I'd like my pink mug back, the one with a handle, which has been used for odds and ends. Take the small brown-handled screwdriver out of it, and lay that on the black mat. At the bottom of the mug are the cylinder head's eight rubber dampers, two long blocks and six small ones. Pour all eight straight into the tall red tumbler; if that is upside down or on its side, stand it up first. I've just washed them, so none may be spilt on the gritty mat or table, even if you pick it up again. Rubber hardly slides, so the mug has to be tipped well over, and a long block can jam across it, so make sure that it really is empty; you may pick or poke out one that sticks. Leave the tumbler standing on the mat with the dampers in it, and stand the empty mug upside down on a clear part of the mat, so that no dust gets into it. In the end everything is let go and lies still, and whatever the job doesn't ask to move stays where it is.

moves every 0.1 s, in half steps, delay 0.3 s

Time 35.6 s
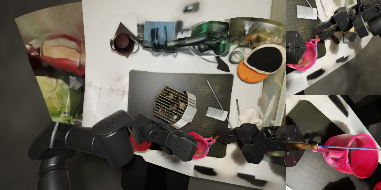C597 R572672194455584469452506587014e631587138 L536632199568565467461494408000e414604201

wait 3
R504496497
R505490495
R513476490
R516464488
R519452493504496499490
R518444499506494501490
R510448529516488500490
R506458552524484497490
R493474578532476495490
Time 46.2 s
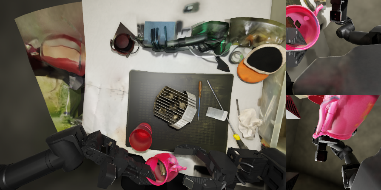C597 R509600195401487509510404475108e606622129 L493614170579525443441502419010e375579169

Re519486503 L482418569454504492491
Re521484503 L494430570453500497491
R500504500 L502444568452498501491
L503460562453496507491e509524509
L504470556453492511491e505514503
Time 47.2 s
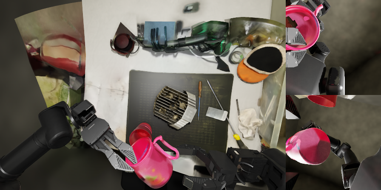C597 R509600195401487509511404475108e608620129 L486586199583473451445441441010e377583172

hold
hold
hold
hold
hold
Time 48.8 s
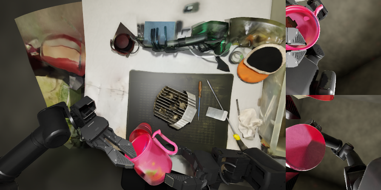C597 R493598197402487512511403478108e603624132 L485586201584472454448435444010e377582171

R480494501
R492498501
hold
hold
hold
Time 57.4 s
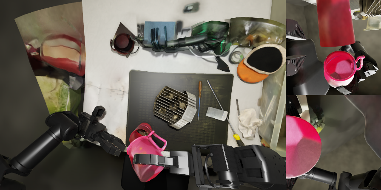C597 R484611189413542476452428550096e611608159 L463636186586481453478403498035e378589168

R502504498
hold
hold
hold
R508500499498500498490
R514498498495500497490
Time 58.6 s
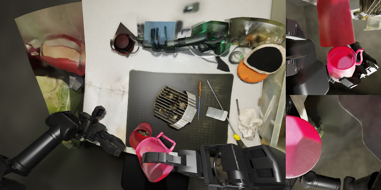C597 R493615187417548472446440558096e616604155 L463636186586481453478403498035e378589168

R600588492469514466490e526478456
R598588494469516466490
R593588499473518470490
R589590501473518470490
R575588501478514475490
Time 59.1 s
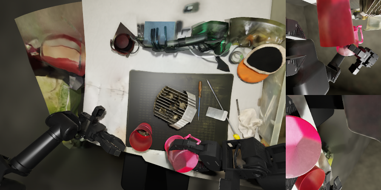C597 R521638185431563464441480578096e626596144 L463636186586481453478403498035e378589168

R557582504485512482490
R535568501490508489490
R518552499493504495490
R504532499e489522496
R500518498e493518493
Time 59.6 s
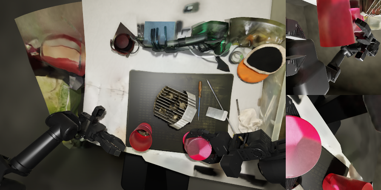C597 R537657185439569461449503586096e628594141 L463636186586481453478403498035e378589168

R496506501
hold
hold
hold
hold
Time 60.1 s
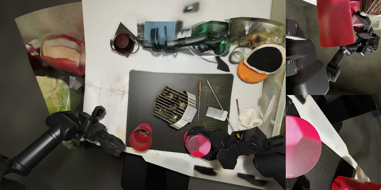C597 R539663185440569460450506587096e626597140 L463636186586481453478403498035e378589168

R500500500502500500514
R500500500502500500513
R500498500500500500511
R500500500500500500506
hold
hold
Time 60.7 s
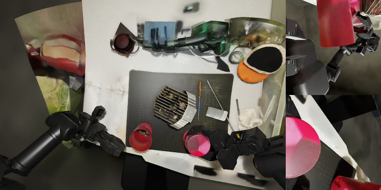C597 R539663185440569461450506587103e626597140 L463636186586481453478403498035e378589168

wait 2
R505494503
R509490507
R520476513
R531468520
R543456530
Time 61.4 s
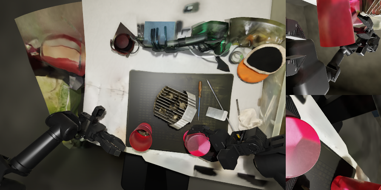C597 R539662186440569461450506587108e627596140 L463636186586481453478403498035e378589168

R547448534
R545452532
R539458529
R527470520
R518480516
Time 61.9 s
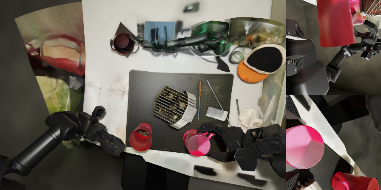C597 R549652192440569460450506586108e629592141 L463636186586481453478403498035e378589168

R511490506
R504496501
hold
hold
hold
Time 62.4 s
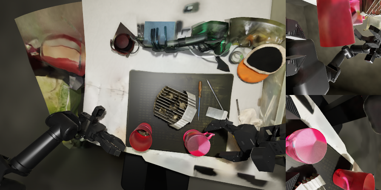C597 R553647195440570461450506587108e630589141 L463636186586481453478403498035e378589168

hold
hold
hold
hold
hold
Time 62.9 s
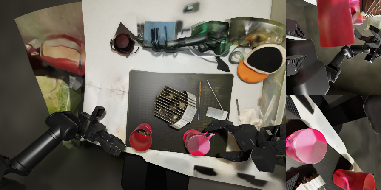C597 R553647195440569461450506587108e630589141 L463636186586481453478403498035e378589168

hold
hold
hold
hold
hold
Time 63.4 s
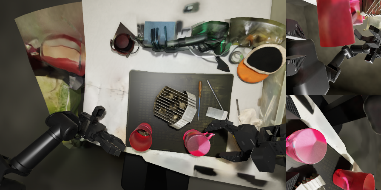C597 R553647195440569461450506587108e630589141 L463636186586481453478403498035e378589168

done
